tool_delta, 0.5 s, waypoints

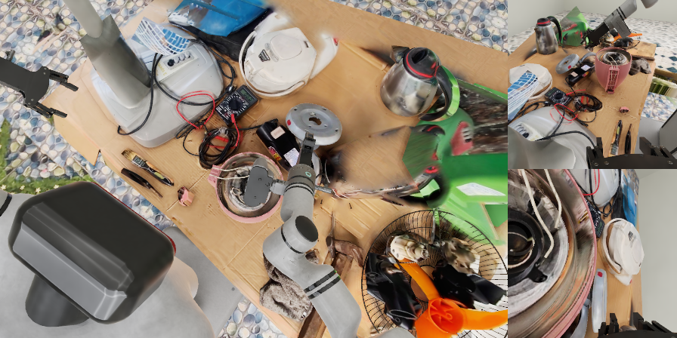R 125 780 263, 20 65 73, 19 -76 63, 29. L -403 675 326, 68 71 -18, -25 0 -97, 59. Camera 960, 0 97 25, 100 0 0

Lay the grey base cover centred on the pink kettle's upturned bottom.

R516499544523466516516 L500500500500500500501
